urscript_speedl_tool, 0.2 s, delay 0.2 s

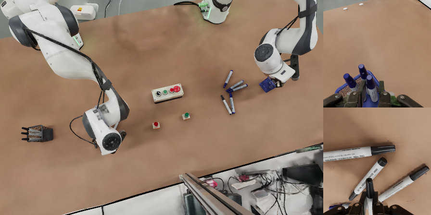R -343 903 126, -47 85 23, -47 -1 -88, 13. L 662 823 389, 71 71 -4, -11 6 -99, 24. Camera 951, 0 96 27, 100 0 0

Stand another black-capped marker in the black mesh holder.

speedl(in_tool([-0.069, 0.045, -0.003, -0.04, 0.00, 0.72]), a=5) # right
rq_move(255) # right
speedl(in_tool([-0.033, 0.025, -0.072, -0.07, -0.18, 0.32]), a=5) # left
rq_move(167) # left
